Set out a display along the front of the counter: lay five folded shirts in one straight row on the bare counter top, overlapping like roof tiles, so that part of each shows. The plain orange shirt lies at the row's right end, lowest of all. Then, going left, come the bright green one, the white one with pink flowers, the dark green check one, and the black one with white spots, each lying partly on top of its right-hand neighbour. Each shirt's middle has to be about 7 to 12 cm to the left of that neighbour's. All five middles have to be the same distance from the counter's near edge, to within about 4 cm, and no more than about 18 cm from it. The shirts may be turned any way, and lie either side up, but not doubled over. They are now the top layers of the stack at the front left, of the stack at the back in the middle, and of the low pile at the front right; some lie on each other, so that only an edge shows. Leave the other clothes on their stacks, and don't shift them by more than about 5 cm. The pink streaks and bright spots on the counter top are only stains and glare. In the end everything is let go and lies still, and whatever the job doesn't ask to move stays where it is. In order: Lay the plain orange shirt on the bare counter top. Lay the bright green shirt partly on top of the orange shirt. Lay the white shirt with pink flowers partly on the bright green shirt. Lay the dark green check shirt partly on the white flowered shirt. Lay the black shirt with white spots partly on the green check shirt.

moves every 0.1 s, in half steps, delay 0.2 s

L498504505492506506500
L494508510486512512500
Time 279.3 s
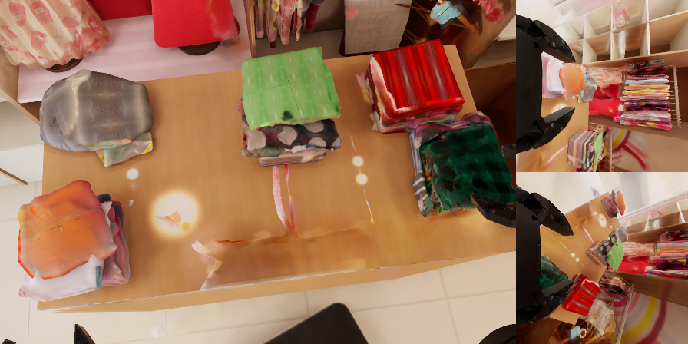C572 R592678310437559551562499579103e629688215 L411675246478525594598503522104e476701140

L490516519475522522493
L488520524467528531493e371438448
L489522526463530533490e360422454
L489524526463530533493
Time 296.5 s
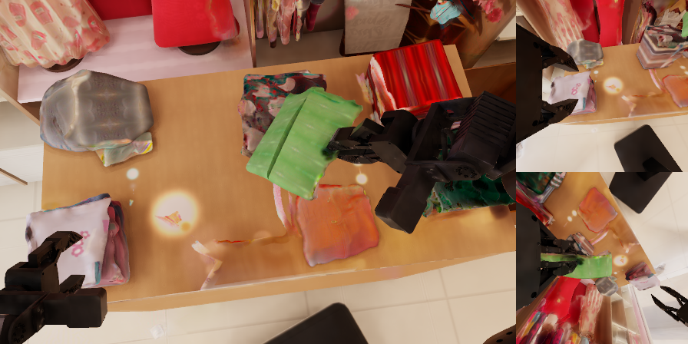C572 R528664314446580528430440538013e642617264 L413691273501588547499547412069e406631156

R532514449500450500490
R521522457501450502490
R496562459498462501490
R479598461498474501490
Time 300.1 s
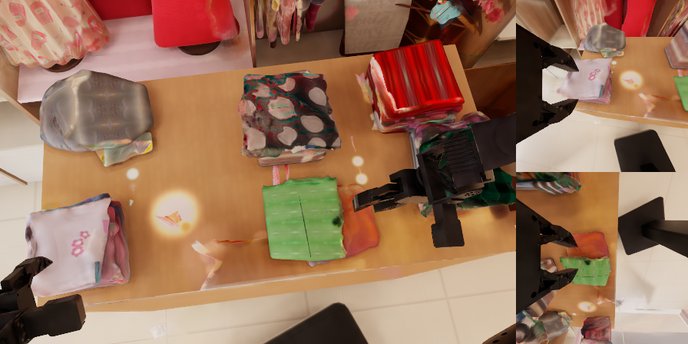C572 R555724304452587494413451492055e642630267 L396703262490590542519543412069e407634149

R601442524502502499510e495412473 L496518493
R564468514499502498506
R523492510
hold
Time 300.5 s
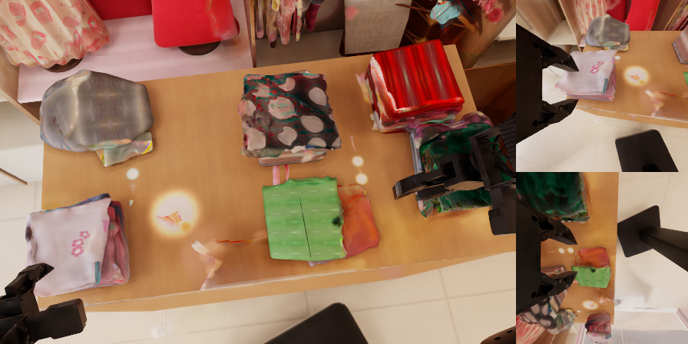C572 R573712308451587494413451492068e642612263 L394710260490591541520542411069e408635149

hold
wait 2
L502526512502496499500
L504550525502494499500
L508556519
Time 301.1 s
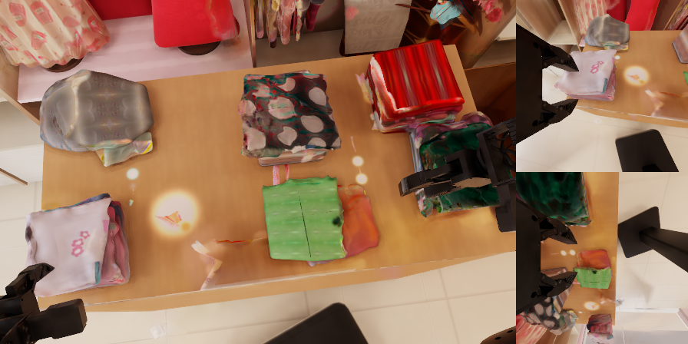C572 R575712308451587495413451492069e642611262 L393711261490590542520543412069e407635150

L503544514
L499530507499500498492
L500522504499500498492
L500510500497500499460
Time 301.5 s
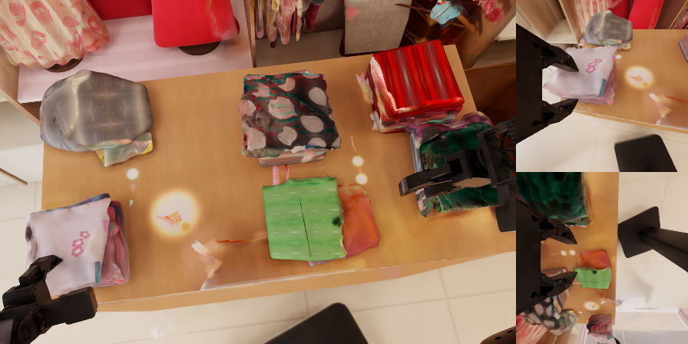C572 R575712308451587495413451492069e642611262 L394719265489590542522543412069e406635156

L502504499497500499460
L503504494497500499460
L504508491496500497460
L504508491496500497460
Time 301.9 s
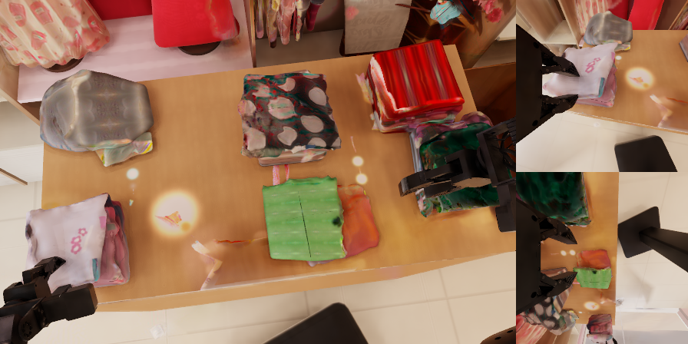C572 R575712308451587495413451492069e642611262 L393719267489590543521544413044e405635157

L504506491497498499460
L504494491497498499460
L504482491
L503452492497500499460
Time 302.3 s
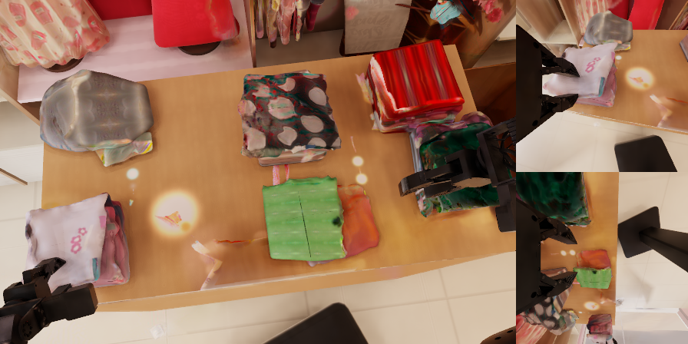C572 R575712308451587495413451492069e642611262 L393719267489590542522544413041e405635157

L503426496499500498463
L501400502502500499468
L499386503502500499476
L498422505503500501480
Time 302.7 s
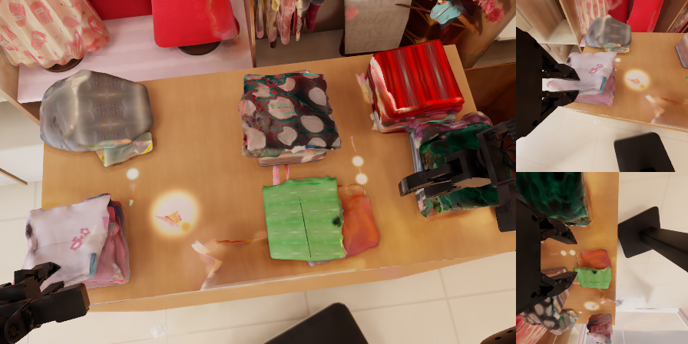C572 R575712308451587495413451492069e642611262 L394709265490591540522541412022e406634155

L497468508504500503481
L502498499500500500482
hold
hold
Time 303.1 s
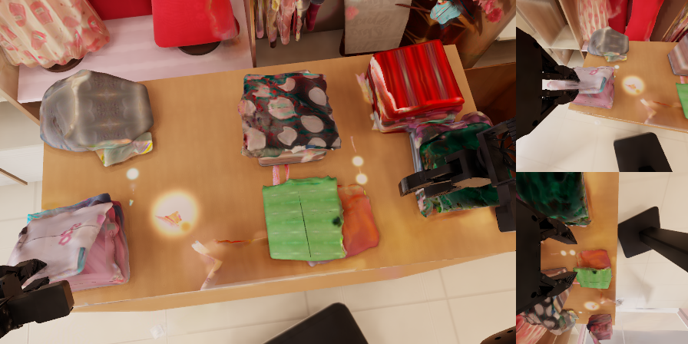C572 R575712308451587495413451492069e642611262 L394697265490591541522542412019e406632153

hold
hold
hold
hold
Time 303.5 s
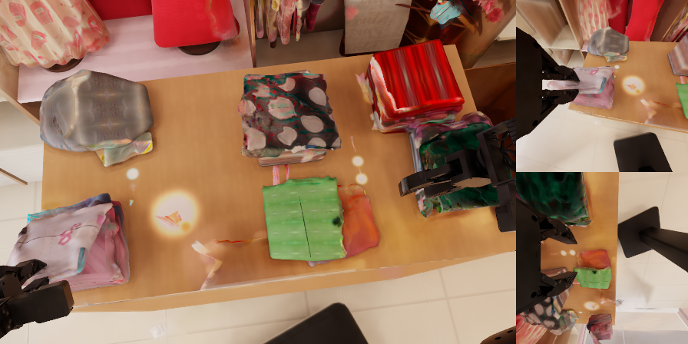C572 R575712308451587495413451492069e642611262 L394697265490591541522542412018e406632153

hold
hold
hold
hold
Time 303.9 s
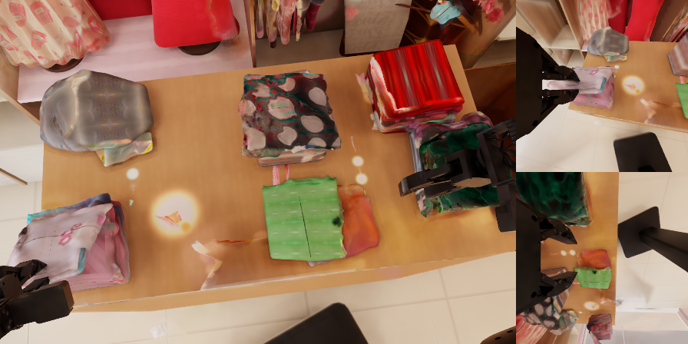C572 R575712308451587495413451492069e642611262 L394697265490591541522542412018e406632153

hold
hold
L522484507510500502490
L544468511518500504490
L583452520529500507490
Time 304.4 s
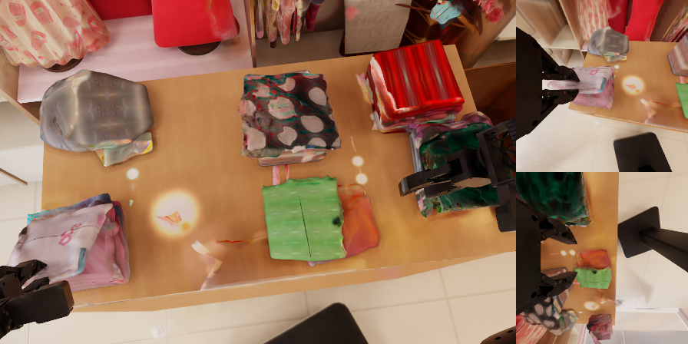C572 R575712308451587495413451492069e642611262 L394696265490590542522543413018e407632152

L609444526534498509490
L633466525522500507490
L637488525506502503490
L646504529
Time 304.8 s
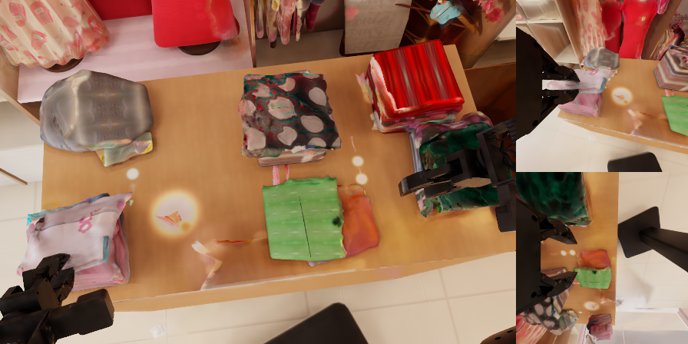C572 R575712308451587495413451492069e642611262 L411688269484580557522559423018e407633151

L646508532503504501490
L647516533
L649520534501506502490e525502702
L655530531500508500490e561462710
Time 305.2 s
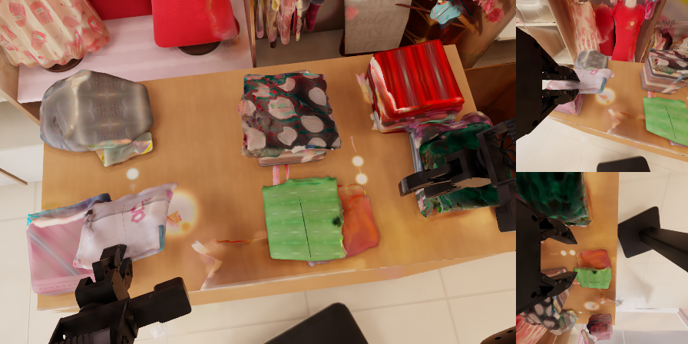C572 R575712308451587495413451492069e642611262 L437689274482579559524561425017e404628173

L653526537e590448713
L677528540503504505490e619438722
L704534539e653426725
L720540540e681422719
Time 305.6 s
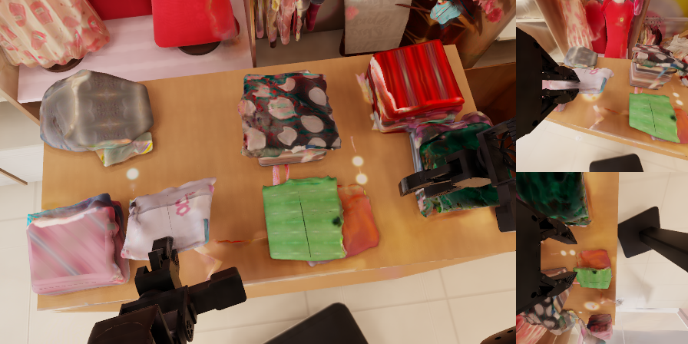C572 R575712308451587495413451492069e642611262 L455695279484579559523561424016e411626201

L717544542501498506490e702432699
L671570532502496508490e682476657
L611596518501500511490e632532600
L550614487493502504490
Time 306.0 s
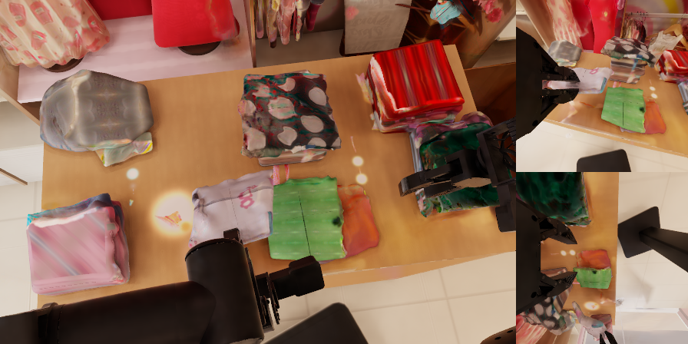C572 R575712308451587495413451492069e642611262 L488704285486580559524560424016e431619229

L524618472487502498490
L509608466485500497490
L511598465482500496490
L512584467482500496490e498574496
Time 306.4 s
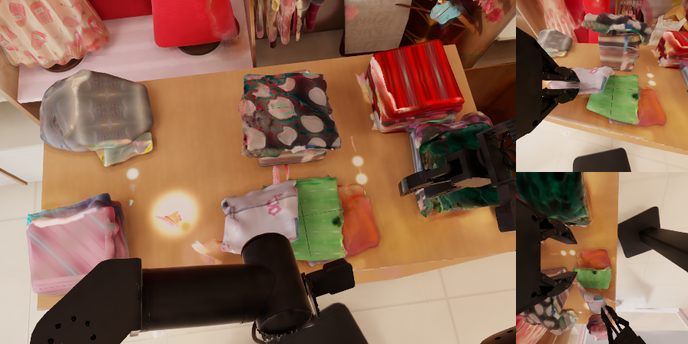C572 R575712308451587495413451492069e642611262 L498724283485582556522558421015e445629240

L511576469484498495490e499572494
L510548477488498495519
L506520486494500497519
L503504496497500499516
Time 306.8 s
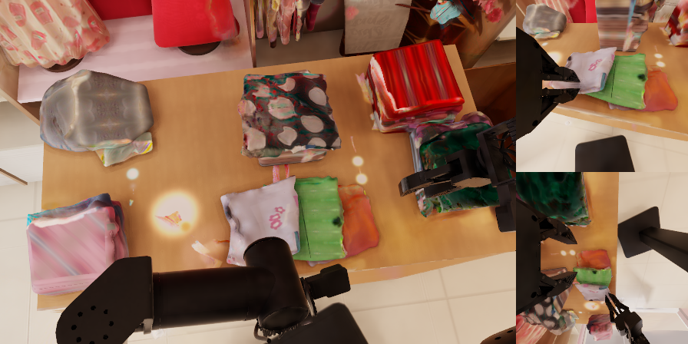C572 R575712308451587495413451492069e642611262 L500739278487587547523549416015e446640240

L500500500500500500506
hold
hold
hold
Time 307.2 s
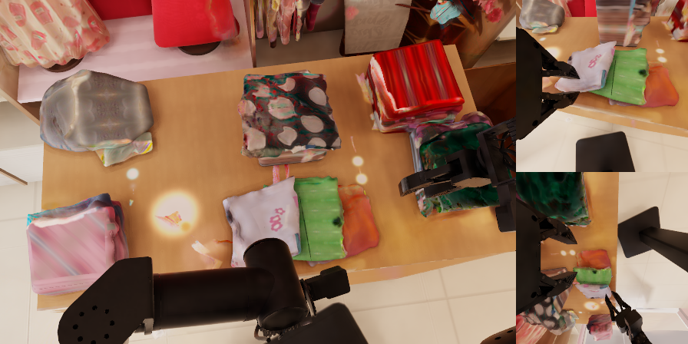C572 R575712308451587494413451492069e642611262 L500741277488588545524547415032e445641240

R525494509 L502484495500500500508
R551490519 L503468489500500500508
R592484537 L477438487500500500514
R617480547 L451416485503502501510
R626480555 L416408490503502501507
R622480555 L396412492503504501500
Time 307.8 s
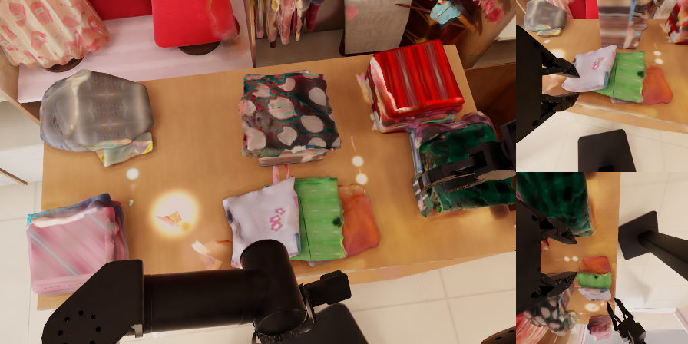C572 R588710312451587493413451492069e642612262 L498733274488589544523546414042e441637238

R618484556e495528521 L382416495
R616488556e487520527 L382420490503500501500e409414388
R622502546503500501500 L377428490503502501500e416410366
R622514542 L367430493504504503500
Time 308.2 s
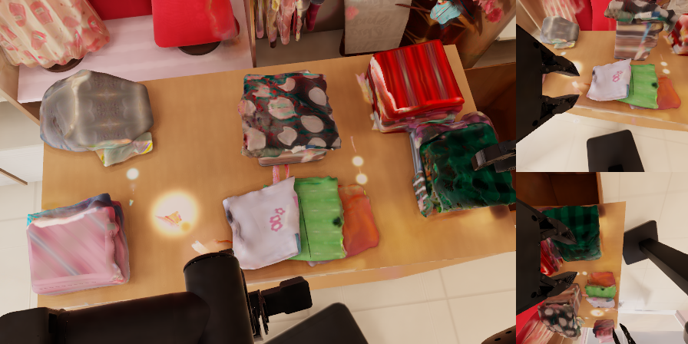C572 R615707322451587494413451492069e642618265 L478717271489589545521546414047e424625222

R614536535 L365440488503502501500
R613554531 L365446483503502501500
R589584519e430566582 L361446481501500502500
R566610510e427594577 L359446482502500499500
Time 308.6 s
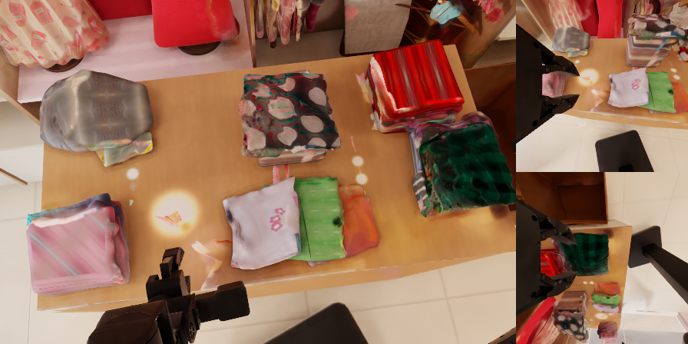C572 R635708331449586497414449491069e637623273 L454705270491588546516547413047e410614192

R546596501495496496500e446586556 L360444488504500500500
R530574493495496496500e464568535 L359446491504498500500
R520548487495496496500e482542517 L365444492504500498500
R511520490 L364444495
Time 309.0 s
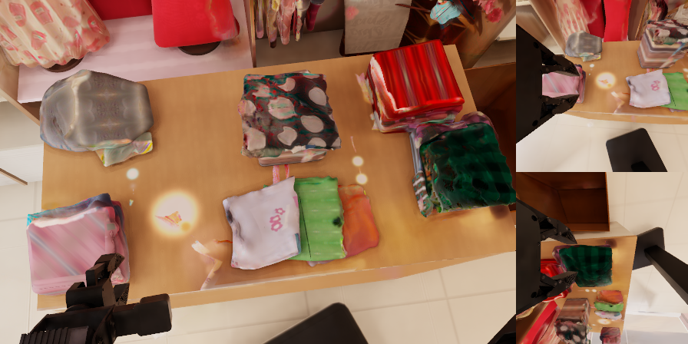C572 R643718334449586497415449491069e629630282 L428696266493589545512546412047e407618160

L417464501
L470484502
hold
hold
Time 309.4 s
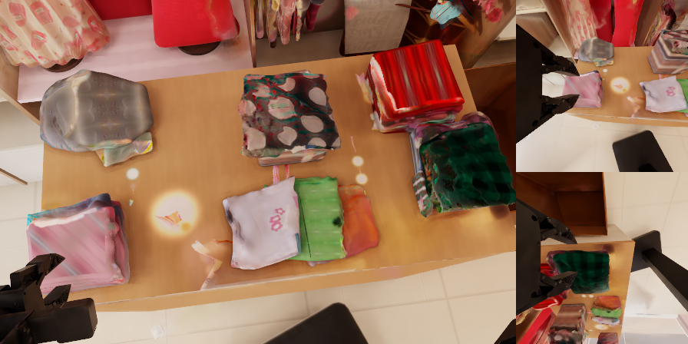C572 R645723333450587495414450491069e627635284 L408688265493588547512547413047e408630148

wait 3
R488518499
R479536500500502500500
R475546495498504501500
R477548494
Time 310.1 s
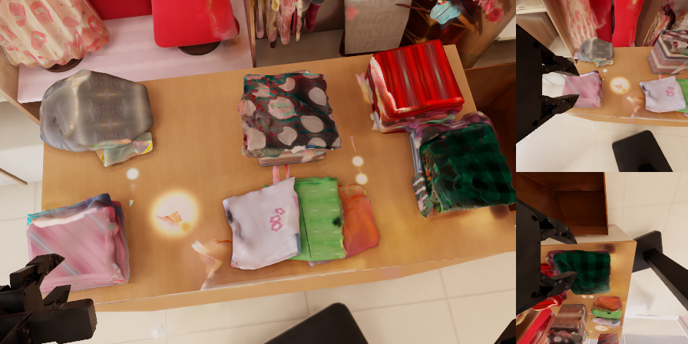C572 R643725334450587496414450491069e627635284 L408688265493588547512547413047e408631148

R478542493
R483536493
R487526493498500501493
R490518494498500501493
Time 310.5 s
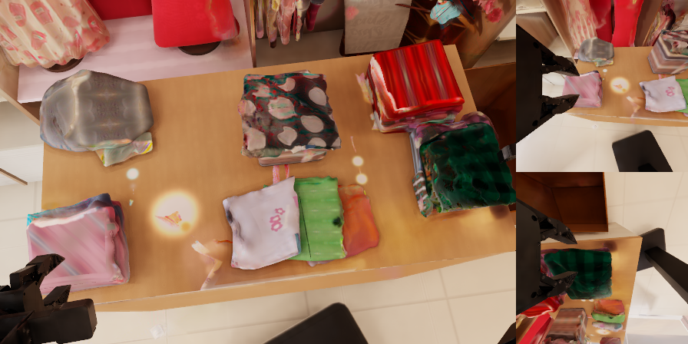C572 R639733333450587496414450493069e626637284 L408688265493588547512547413047e408631148

R496508497499500498460
R499502498499500498460
R499496498500500500460
R504500495499500498461
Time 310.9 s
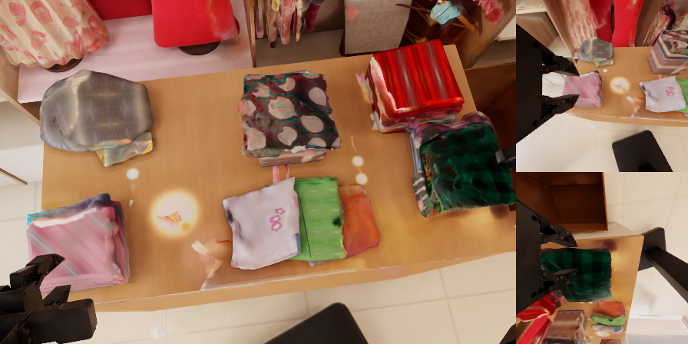C572 R637736333450586496414450493048e626638284 L408688265493588547512547413047e408631148

R504500495499500498463
R504500495499500498464
R504488495499500498464
R504476495
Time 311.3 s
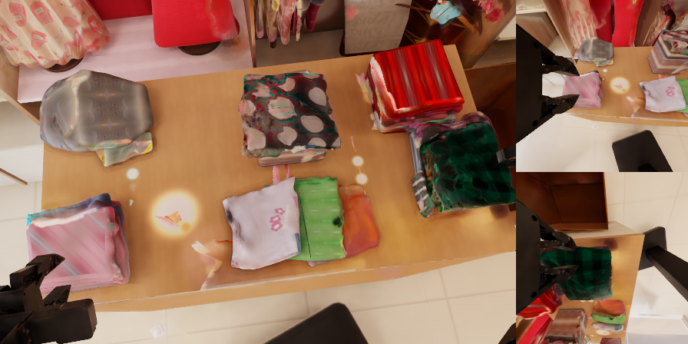C572 R637735333450586497414450493036e627637284 L408688265493588547512547413047e408631148

R501448497500500500466
R497422499501500502469
R492398506502500504474
R490388512505500504480
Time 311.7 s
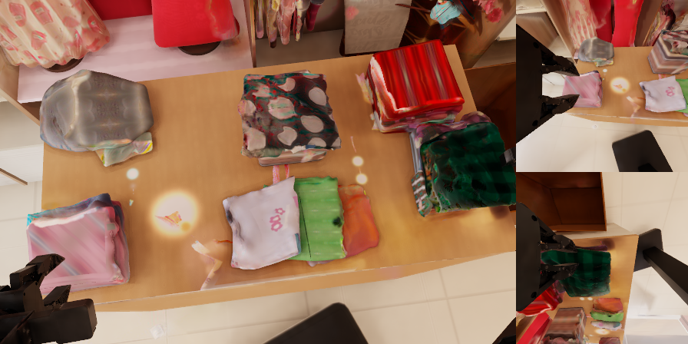C572 R638728332452587495413451493024e629632282 L408688265493588547512547413047e408631148

R490428512505502504481
R488472511505502504481
hold
hold
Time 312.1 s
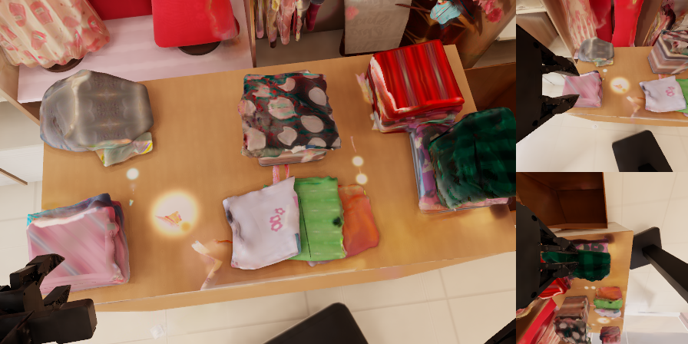C572 R638712333450587496413450493020e634624277 L408688265493588547512547413047e408631148

hold
R501502497
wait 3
R487480489498498505490
R473458478498498510490
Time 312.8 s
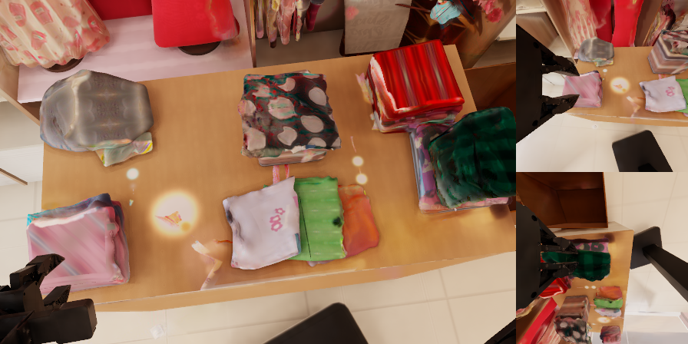C572 R637712333450587496414450493020e634624276 L408688265493588547512547413047e408631148

R442428467500498521490
R416406461502496529490
R391418447502496521490e527426436
R378434436504496512490e523414429
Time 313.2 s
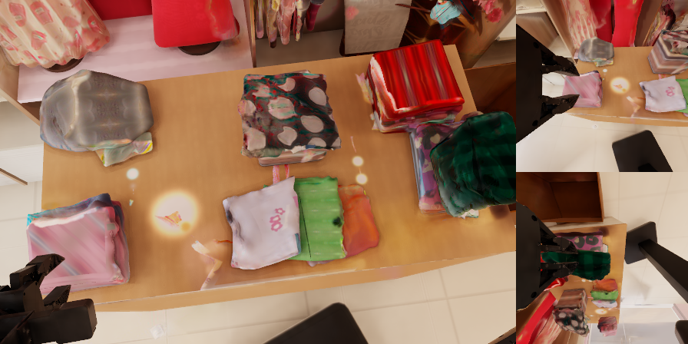C572 R632704327444583493417444494020e639621270 L408688265493588547512547413047e408631148

R380458428e518426432
R385480432500496500490
R389492439
R384494444500496500490
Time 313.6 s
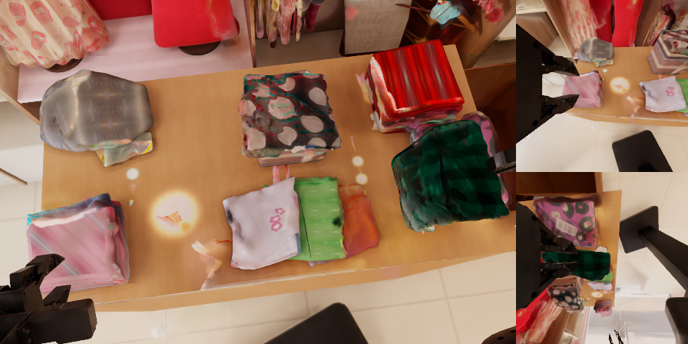C572 R607695315439579493422438492020e642608259 L408688265493588547512547413047e408631148

R384498448e483450484
R380500453e479456495
R377502459
R373502465
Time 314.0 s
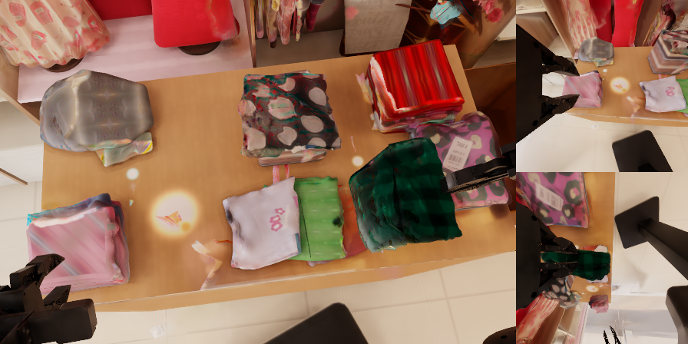C572 R582694305439579493422438491020e641600255 L408688265493588547512547413047e408631148

R371502473
R369502474
R365502476
R364502474
